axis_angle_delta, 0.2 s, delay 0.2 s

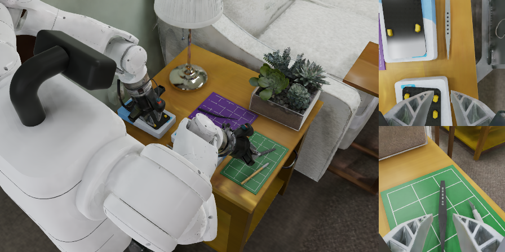R 544 -103 31, 65 -36 -67, -48 -88 0, 31. L 407 198 109, 17 -15 -97, -98 4 -18, 20. Camera -199 -396 1089, 51 38 -77, 60 -80 0

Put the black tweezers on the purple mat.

right position: 0.6 -0.3 -0.7; rotation: -0.25 -0.63 -0.74 0.7; gripper: 3.2
left position: 0.0 0.0 0.0; rotation: -0.68 0.68 0.28 0.1
